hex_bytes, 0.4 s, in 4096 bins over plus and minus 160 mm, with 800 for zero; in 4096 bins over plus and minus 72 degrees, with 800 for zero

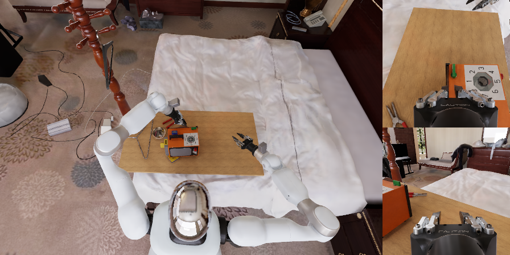R 315 1115 652, -52 34 78, 83 0 56, 41. L -12 1079 710, 52 85 4, 9 0 -100, 14. Camera 1411, 2 84 54, 100 -2 0

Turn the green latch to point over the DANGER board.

80080080080080080099EA178D69608087947F9FFF
